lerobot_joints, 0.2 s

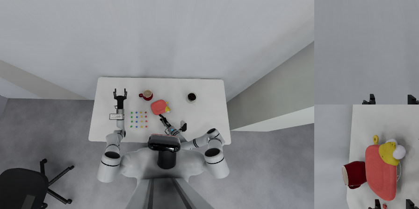R joints 30 108 -11 80 121 61 -136, 311 -13 69, 73 51 -46, -46 -14 -88, 48. L joints -25 -119 150 10 -77 85 0, 488 288 253, 95 -2 30, 0 -100 -7, 62. Camera 46 22 1264, 30 -1 -95, -3 -100 0
{"right_j1.pos": 30.0, "right_j2.pos": 108.0, "right_j3.pos": -11.2, "right_j4.pos": 80.4, "right_j5.pos": 121.5, "right_j6.pos": 61.4, "right_j7.pos": -136.0, "right_grip.pos": 77, "left_j1.pos": -25.3, "left_j2.pos": -119.4, "left_j3.pos": 150.3, "left_j4.pos": 10.1, "left_j5.pos": -76.7, "left_j6.pos": 85.3, "left_j7.pos": -0.1, "left_grip.pos": 100}

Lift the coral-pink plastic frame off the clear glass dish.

{"right_j1.pos": 27.8, "right_j2.pos": 111.5, "right_j3.pos": -12.0, "right_j4.pos": 74.3, "right_j5.pos": 118.2, "right_j6.pos": 62.6, "right_j7.pos": -132.2, "right_grip.pos": 75, "left_j1.pos": -25.3, "left_j2.pos": -119.4, "left_j3.pos": 150.3, "left_j4.pos": 10.1, "left_j5.pos": -76.7, "left_j6.pos": 85.3, "left_j7.pos": -0.1, "left_grip.pos": 100}
